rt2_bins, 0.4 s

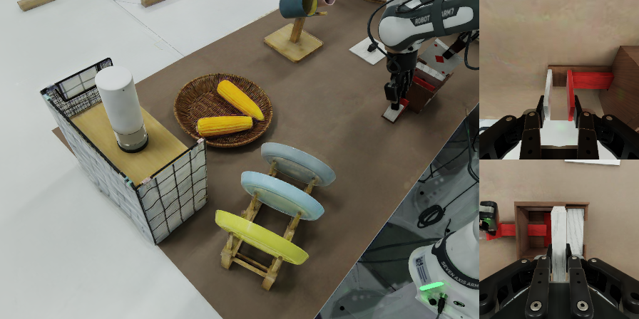R 328 -61 170, 22 -1 -98, 0 -100 1, 18. L 351 102 62, -41 1 -91, 0 -100 -1, 38. Camera 246 960 732, 35 -45 -82, -72 -69 7

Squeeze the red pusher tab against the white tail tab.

0 128 128 128 128 128 129 255 128 129 128 128 127 127 255
